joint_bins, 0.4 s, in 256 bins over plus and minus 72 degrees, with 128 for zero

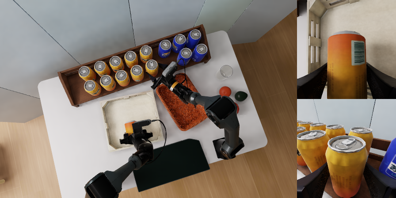R joints 25 126 -54 -9 -53 3, 484 -66 127, 82 52 -22, 54 -84 -1, 66. L joints -67 102 -40 42 51 -95, 194 128 83, 37 25 -89, -7 -95 -29, 66. Camera 187 45 1152, 14 -4 -99, -28 -96 0

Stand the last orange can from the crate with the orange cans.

128 128 128 128 128 128 64 128 128 128 128 128 128 62
